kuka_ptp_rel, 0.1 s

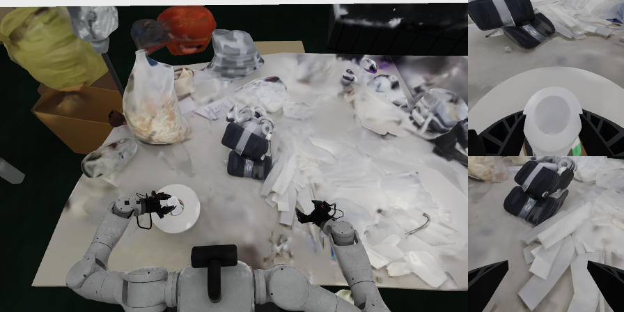R joints 13 30 -35 -113 60 14 24, 359 -409 233, 75 32 -58, 38 -92 -2, 89. L joints 72 -28 -53 -81 -36 0 -53, 437 238 147, 34 -75 -57, -91 -41 -1, 52. Camera -84 -40 1416, 53 -3 -85, -4 -100 1

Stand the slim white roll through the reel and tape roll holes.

L: PTP_REL {A1 0.18, A2 0.09, A3 0.12, A4 0.09, A5 -0.06, A6 -0.10, A7 0.05}
L: GRIP(89.5)
